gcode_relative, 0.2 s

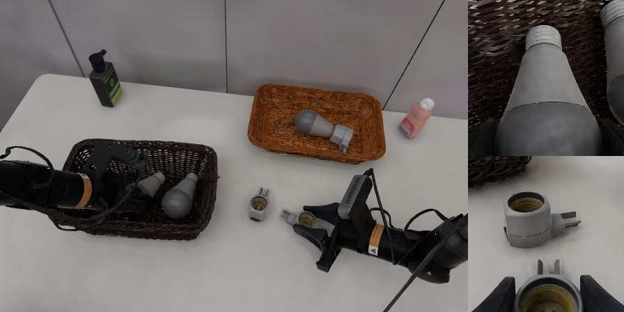R 302 -153 37, 35 85 -40, 92 -39 -1, 39. L 291 184 59, 41 -38 -83, -32 -91 26, 59. Camera 0 -57 675, 56 8 -83, 15 -99 0

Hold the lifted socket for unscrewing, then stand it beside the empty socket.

T1 G91 G1 X0.4 Y0.3 Z-0.3 A0.0 B-0.2 C-0.3 S35.9
T2 G91 G1 X0.0 Y0.0 Z0.0 A0.0 B0.0 C0.0 S57.2
